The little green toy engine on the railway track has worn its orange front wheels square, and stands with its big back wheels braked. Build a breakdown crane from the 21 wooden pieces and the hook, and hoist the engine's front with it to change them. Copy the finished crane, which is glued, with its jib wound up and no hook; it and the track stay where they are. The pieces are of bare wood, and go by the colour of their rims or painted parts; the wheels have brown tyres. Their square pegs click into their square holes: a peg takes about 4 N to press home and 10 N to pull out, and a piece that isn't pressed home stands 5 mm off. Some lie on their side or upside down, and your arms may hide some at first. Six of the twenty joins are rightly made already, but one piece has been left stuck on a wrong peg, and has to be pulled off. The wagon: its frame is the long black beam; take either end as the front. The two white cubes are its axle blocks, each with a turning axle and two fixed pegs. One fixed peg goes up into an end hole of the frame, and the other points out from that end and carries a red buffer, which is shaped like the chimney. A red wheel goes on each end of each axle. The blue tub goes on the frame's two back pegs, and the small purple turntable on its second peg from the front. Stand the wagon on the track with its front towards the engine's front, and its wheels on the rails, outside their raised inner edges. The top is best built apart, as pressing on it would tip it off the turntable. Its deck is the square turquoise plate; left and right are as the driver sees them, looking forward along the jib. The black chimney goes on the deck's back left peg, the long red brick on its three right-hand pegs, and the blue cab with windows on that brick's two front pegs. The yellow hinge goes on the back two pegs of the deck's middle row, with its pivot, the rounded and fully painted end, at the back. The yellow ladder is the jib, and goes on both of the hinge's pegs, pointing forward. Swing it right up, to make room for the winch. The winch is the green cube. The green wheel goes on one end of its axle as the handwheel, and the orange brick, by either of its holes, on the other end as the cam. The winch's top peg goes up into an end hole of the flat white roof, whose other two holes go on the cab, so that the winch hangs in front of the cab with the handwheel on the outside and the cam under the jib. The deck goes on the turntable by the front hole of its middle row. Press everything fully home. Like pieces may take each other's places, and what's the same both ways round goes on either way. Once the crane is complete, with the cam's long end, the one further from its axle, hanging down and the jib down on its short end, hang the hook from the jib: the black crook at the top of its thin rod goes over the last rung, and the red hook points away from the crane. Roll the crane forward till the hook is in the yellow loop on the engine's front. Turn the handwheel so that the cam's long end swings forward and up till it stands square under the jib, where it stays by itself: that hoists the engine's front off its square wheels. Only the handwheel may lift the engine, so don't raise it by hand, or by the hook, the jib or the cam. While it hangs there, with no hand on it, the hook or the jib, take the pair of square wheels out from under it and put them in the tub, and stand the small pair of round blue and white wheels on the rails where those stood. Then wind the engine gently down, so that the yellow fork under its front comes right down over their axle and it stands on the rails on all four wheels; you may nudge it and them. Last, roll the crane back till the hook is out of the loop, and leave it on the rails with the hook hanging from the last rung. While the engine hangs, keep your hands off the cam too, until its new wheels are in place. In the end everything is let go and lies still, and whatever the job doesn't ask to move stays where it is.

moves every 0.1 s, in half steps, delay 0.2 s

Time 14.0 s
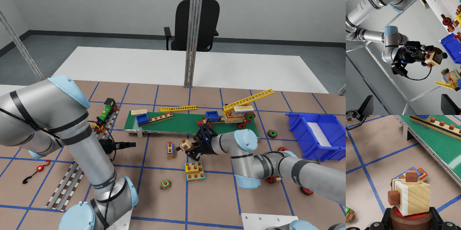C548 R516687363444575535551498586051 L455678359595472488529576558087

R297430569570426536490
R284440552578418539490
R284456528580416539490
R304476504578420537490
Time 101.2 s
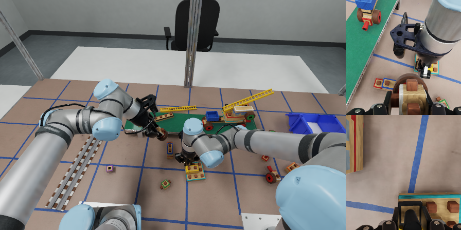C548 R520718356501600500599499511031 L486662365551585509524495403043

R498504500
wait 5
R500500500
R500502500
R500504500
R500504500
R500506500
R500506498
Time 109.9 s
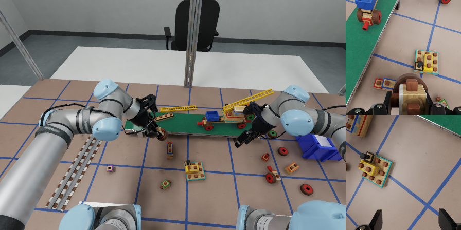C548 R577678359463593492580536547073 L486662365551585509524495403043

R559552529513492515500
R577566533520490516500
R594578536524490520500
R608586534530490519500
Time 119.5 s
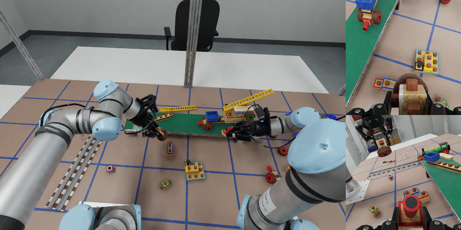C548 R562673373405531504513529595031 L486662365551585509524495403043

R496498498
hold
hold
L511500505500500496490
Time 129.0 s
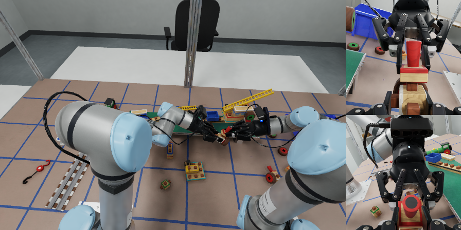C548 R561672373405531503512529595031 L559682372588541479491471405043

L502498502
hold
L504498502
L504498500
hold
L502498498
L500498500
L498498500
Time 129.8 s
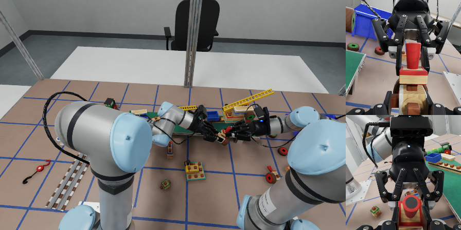C548 R561672373405531503512529595031 L560681371588541479491471405043

L498498502
L498498504
L501500506
L503500506
L503498506
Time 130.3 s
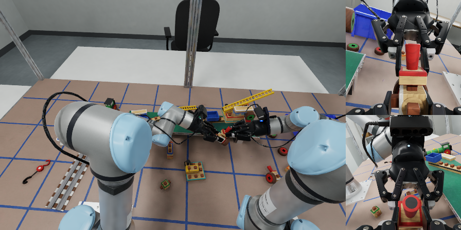C548 R561672373405531503512529595031 L560681371588541479491471405043

L502498502
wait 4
L502498502
L504496502
L504492504
L506490503
L504490504
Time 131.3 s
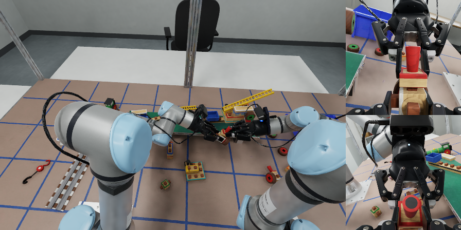C548 R561672373405531503512529595031 L560680372589541479491471405043

L504490504
L504492504
L504492502
L502492502
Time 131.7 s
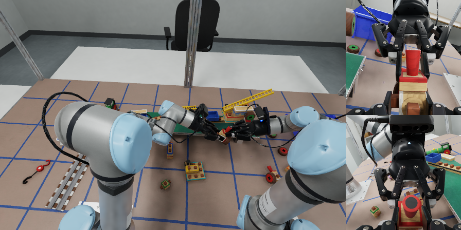C548 R561672373405531503512529595031 L561679372588541479491471405043

L502494502
L502494502
L502494502
L502494502
L502494502
L500496500
L500496500
L500496500
L500496500
L500496500
L500496500
L500496500
L500496500
L500496500
L500498500500500498516
L500502498500500500516
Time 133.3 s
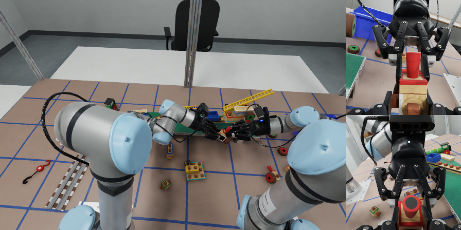C548 R561672373405531503512529595031 L561679372588542479491470405043

L500502498500500500516
L500502498500500500516
L498500498500500500516
L496502498
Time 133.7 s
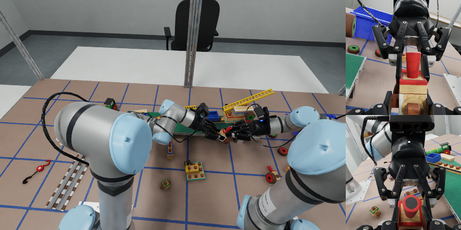C548 R561672373405531503512529595031 L561679372588542479491471405050

L488498501
L482494502
L476490504
L476488506
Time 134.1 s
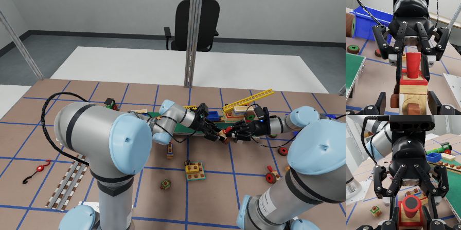C548 R561672373405531503512529595031 L561679372588542479491471405059

L476488506
L476488506
L478490506
L480490506
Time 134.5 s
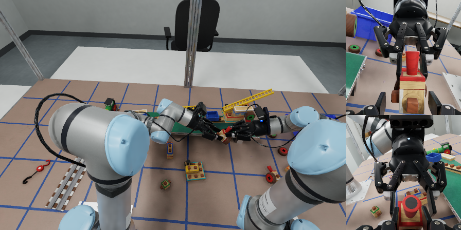C548 R561672373405531503512529595031 L558678373588542479491471405059

L480490504
L482492504
L486492503
L488494503500500500513
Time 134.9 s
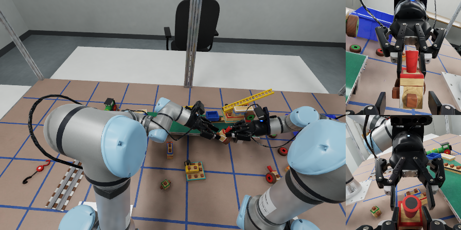C548 R561672373405531503512529595031 L556677373588542479491471405059

L488494503500500500513
L488494503500500500513
L490494503500500500513
L490494503500500500505
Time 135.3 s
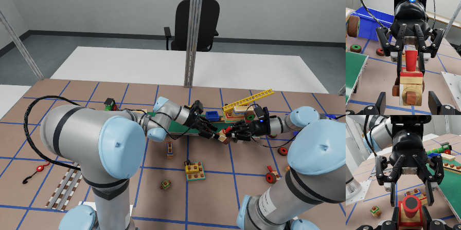C548 R561672373405531503512529595031 L554676373588542479491471405063

L490494503
L490494503
L490496503
L492496503
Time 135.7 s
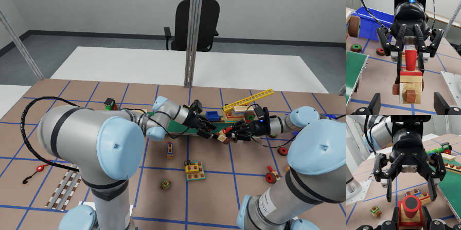C548 R561672373405531503512529595031 L553675374588542479491471405072

L492496503
L492496503
L492494503
L490494503
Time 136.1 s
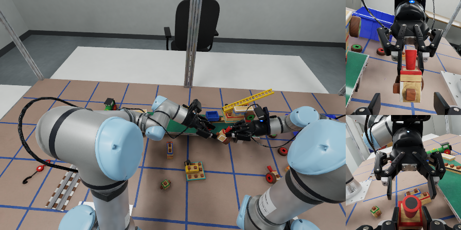C548 R561672373405531503512529595031 L552675374588542478491471405072

L490494503
L492496501
L494498501
hold
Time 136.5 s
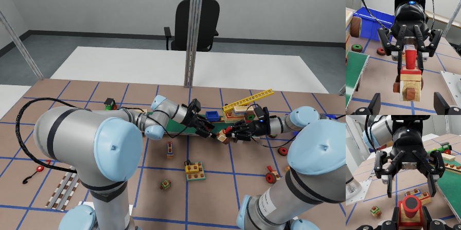C548 R561672373405531503512529595031 L552675374588542478491471405072

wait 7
R504502496500498498490
R513506485493492493490
R529510467486484481490
R554514451477476468490
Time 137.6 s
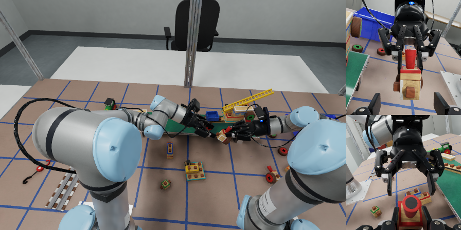C548 R561672372405531502512529595031 L551674374588542479491471405072

R583518436468470453490
R614520425460466439490
R647518420455466426490
R674512422454468416490
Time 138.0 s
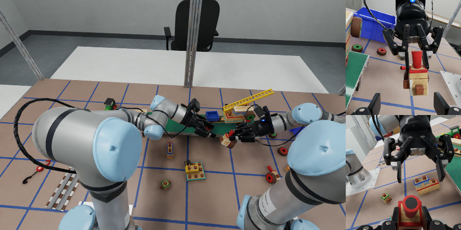C548 R566674367409541491507536593031 L551674374588542479491471405072

R694504428456474410490
R703492437459480407490
R696482450466486413490
R673476462473490424490
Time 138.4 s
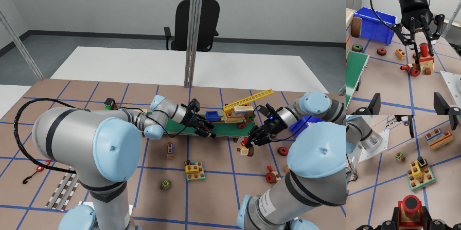C548 R585676357430564469508551586031 L551674374588542479491471405072

R636476474481494442490
R591480484488496461490
R556486493494498476490
R530492497497500486490
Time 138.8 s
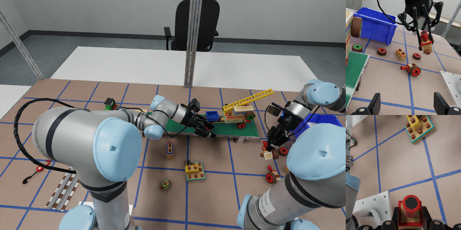C548 R605674352455578456521557580031 L551674374588542479491471405072

R516496501499502494490
R510498501
R506498501
R504498502
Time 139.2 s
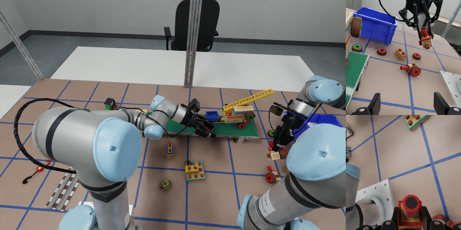C548 R610673351461580454524557579031 L551674374588542479491471405072

R504500500
hold
hold
R504508498500498498490
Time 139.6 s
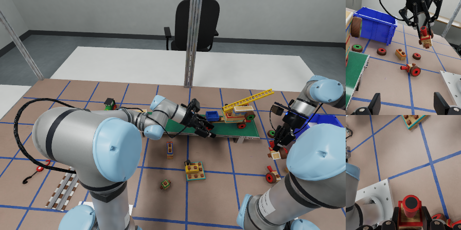C548 R610673351461580455525556579031 L551674374588542479491471405072

R518526494497498490490
R541554486494498478490
R568586480491498463490
R596616471487500447490
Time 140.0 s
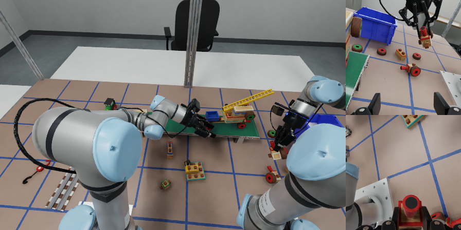C548 R612673351462581455526556579031 L551674374588542479491471405072

R619638463486500433490
R637650456485502421490
R648650450488504413490
R654640444489506405490
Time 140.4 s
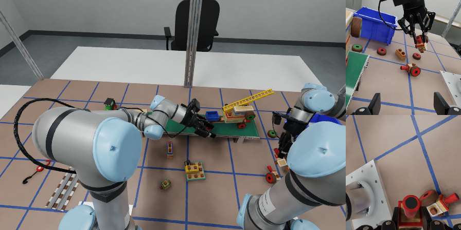C548 R623686348478585451537553576031 L551674374588542479491471405072

R651622440493508402490
R643600437497510400490
R629576436501510403490
R611554440504510409490
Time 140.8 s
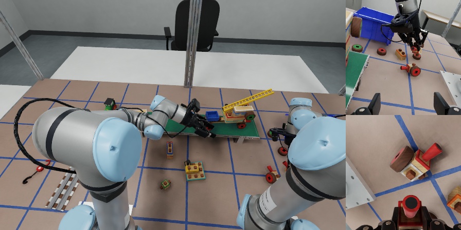C548 R641703342510585448557538573031 L551674374588542479491471405072

R591534444507508419490
R570520451506508433490
R547510464506506451490
R528504475503502470490
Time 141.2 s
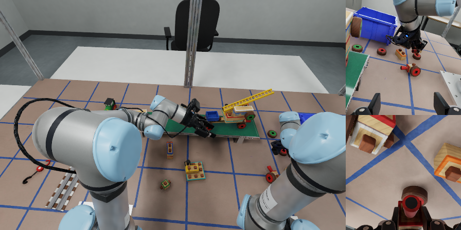C548 R656711334539576447570513570031 L551674374588542479491471405072

R513502487502500482490
R503502494501500492490
hold
hold
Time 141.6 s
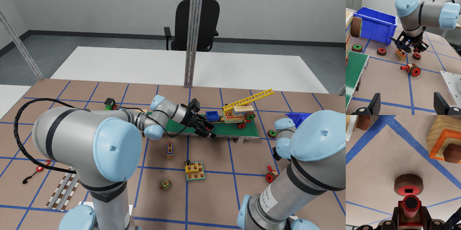C548 R661711331549570448573500569031 L551674374588542479491471405072

R496502500
hold
hold
hold
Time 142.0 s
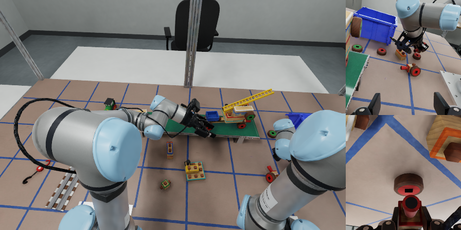C548 R661711330550569448573499569031 L551674374588542479491471405072

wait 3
R500502498500486500490
R500504496500474498490
R499508494500460498490
R497508492500452498490
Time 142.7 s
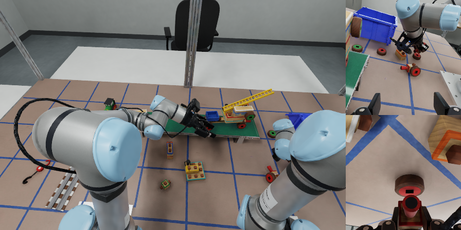C548 R660712330551569449572499570031 L551674374588542479491471405072

R497508492500450498490
R495506492500450498490
R495504492500460498490
R495504494500462498490
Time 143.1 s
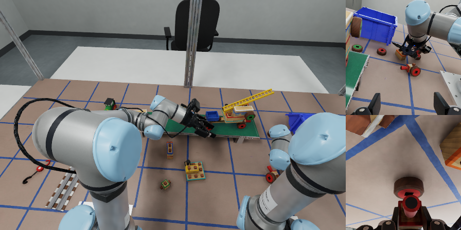C548 R660713330559569459558499582031 L551674374588542479491471405072

R495504494500464498490
R497504494500464498490
R497504494500466500490
R497504494500468500490
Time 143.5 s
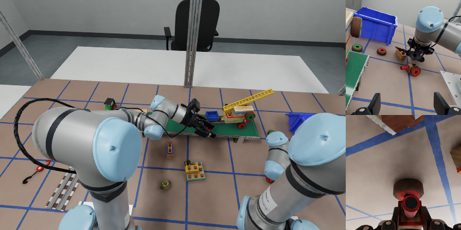C548 R660714329566569469543499590031 L551674374588542479491471405072

R497504492500470500490
R499504492500474498490
R499504494500480498490
R499506494500488498490
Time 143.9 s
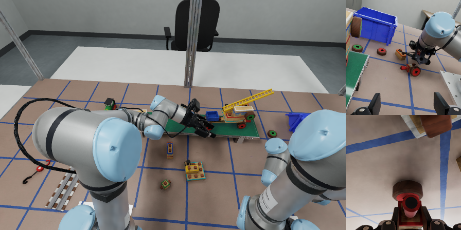C548 R659715329569569479530499595031 L551674374588542479491471405072

R502504496500494500490
R502504496
R502504498
R502502498
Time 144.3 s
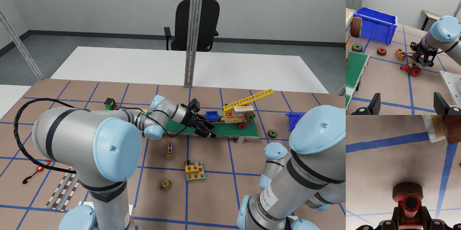C548 R659715328571569483523499597031 L551674374588542479491471405072

hold
R502502498
R502502496
R502502496
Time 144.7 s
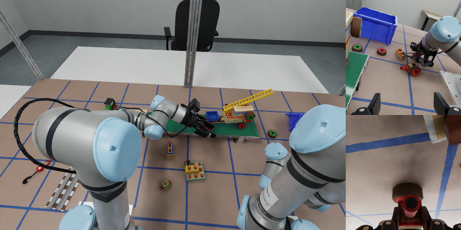C548 R659715328571569484523499597031 L551674374588542479491471405072

R500504496
hold
R500502500
hold
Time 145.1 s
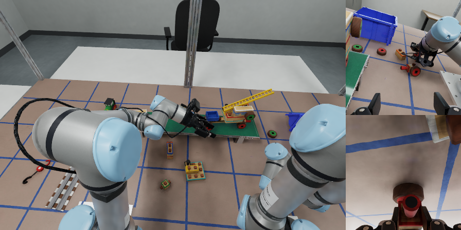C548 R659716328571569484523499597031 L551674374588542479491471405072

hold
R500502500
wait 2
R500502500
hold
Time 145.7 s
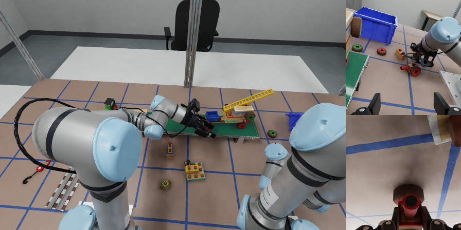C548 R659716328571569483524499597031 L551674374588542479491471405072

hold
hold
hold
R500502500
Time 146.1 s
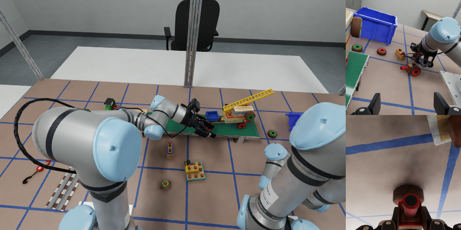C548 R659716328571569483524499597031 L551674374588542479491471405072

R500504500
R500506500
R500508500
R500508500
R500506500
R500506500
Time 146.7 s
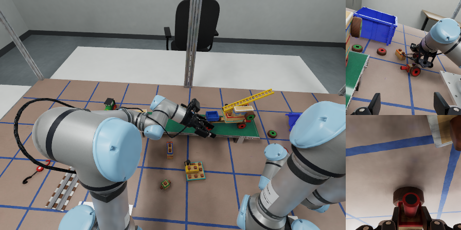C548 R659717328571569483524499597031 L551674374588542479491471405072

R500506500
R500506500
R500504500
R500506500
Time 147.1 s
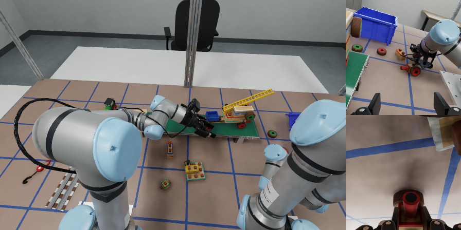C548 R659718328571569483524499597031 L551674374588542479491471405072

R500506500
R500506500
R500504500
hold
